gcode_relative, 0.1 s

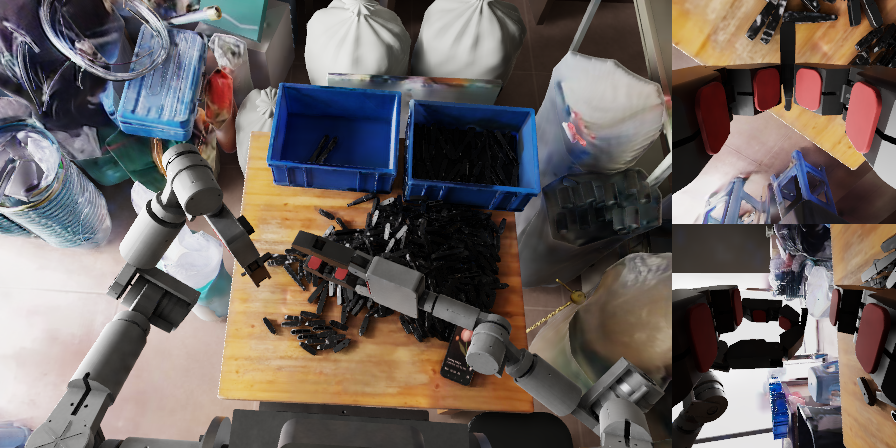R 468 113 162, 38 91 -17, -7 -16 -99, 106. L 443 246 109, -6 -12 -99, -79 -61 12, 3. Camera 41 17 1291, 41 3 -91, 6 -100 0

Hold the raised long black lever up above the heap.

T1 G91 G1 X8.9 Y17.5 Z-5.7 A-0.2 B0.0 C0.0 S105.6
T2 G91 G1 X3.5 Y3.2 Z3.5 A0.2 B1.2 C8.0 S0.0
